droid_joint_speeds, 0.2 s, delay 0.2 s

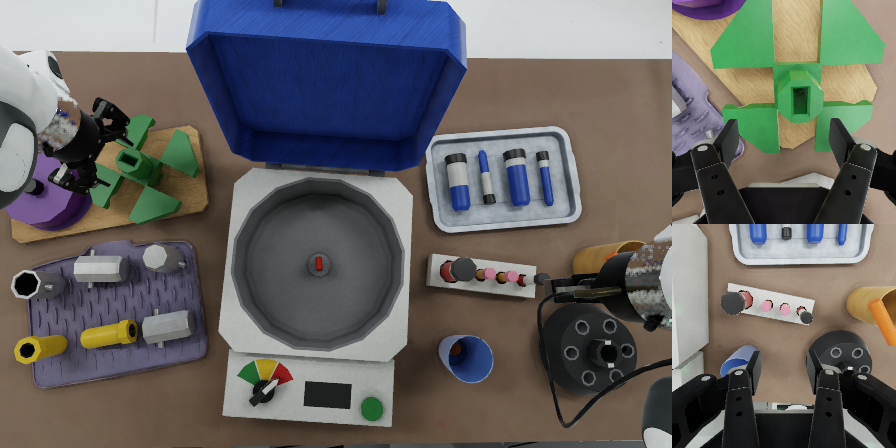R joints 45 -22 -30 -122 -12 102 17, 450 -320 272, 0 -1 -100, 7 -100 1, 46. L joints 11 20 -21 -91 6 111 -72, 656 361 155, -1 -3 -100, 90 -44 0, 74. Camera 444 9 851, 16 -2 -99, 0 -100 2

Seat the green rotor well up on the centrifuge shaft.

[0.00, 0.00, 0.00, 0.00, 0.00, 0.00, 0.00, 0.48, -0.01, 0.03, 0.01, 0.02, 0.00, 0.01, -0.01, 0.16]
